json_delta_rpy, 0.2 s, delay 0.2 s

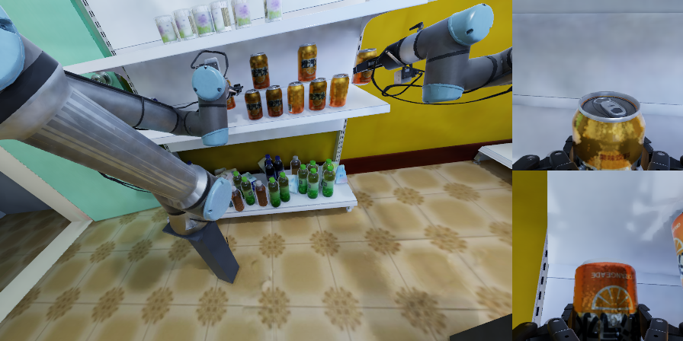R 604 -62 827, 75 56 -34, -60 80 0, 67. L 381 444 836, 86 41 -31, 43 -90 0, 67. Camera -261 41 997, 70 37 -61, 34 -92 -17

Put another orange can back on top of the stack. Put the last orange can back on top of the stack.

{"right": {"position": {"x": -4.0, "y": 0.1, "z": 5.4}, "rotation": {"roll": 0.0, "pitch": -0.1, "yaw": -0.9}, "grip": 0.31}, "left": {"position": {"x": -7.1, "y": -9.0, "z": 4.0}, "rotation": {"roll": 0.0, "pitch": 0.0, "yaw": 0.2}, "grip": 0.30}}
